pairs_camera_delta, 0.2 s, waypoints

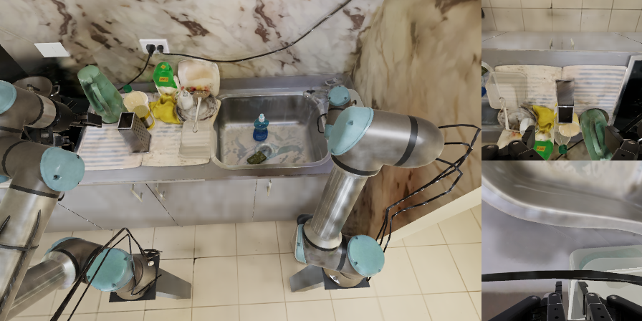R 502 -168 1201, 46 22 86, -23 -90 36, 24. L -468 -107 767, -2 3 100, -100 5 -2, 88. Camera 1257, -1 -50 -86

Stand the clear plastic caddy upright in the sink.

R: position x=+3 y=+1 z=+6 rotation rx=-0.3 ry=+0.1 rz=+0.6 grip=+1
